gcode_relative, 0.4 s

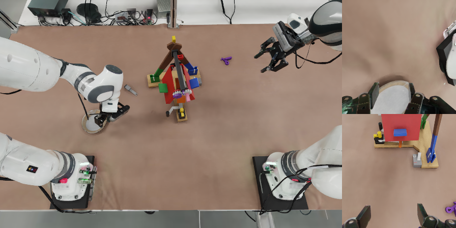R 436 -381 280, -6 49 -87, 98 18 3, 73. L 225 391 61, -39 37 -84, -73 43 53, 50. Camera -53 19 934, 35 1 -94, 0 -100 -1

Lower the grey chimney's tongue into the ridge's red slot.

T1 G91 G1 X0.0 Y0.0 Z0.0 A0.0 B0.0 C0.0 S72.8
T2 G91 G1 X50.1 Y-8.5 Z2.4 A-15.0 B5.5 C2.0 S50.1
